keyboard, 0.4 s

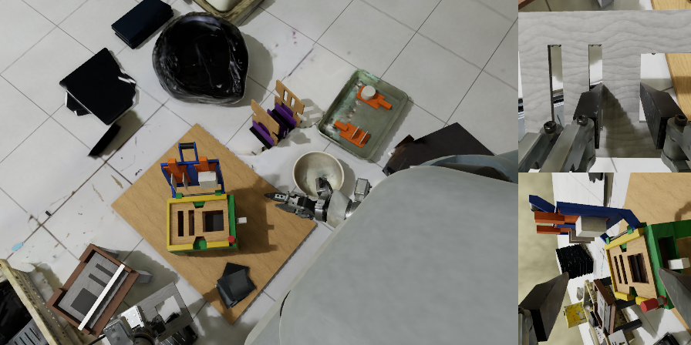R 35 897 219, -87 40 27, 39 91 -12, 78. L -283 1011 -81, -13 96 26, 86 -3 52, 30. Camera 1200, 0 95 31, 100 0 0

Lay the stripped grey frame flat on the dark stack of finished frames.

L> a10 f22 s43 k1 q7 x30
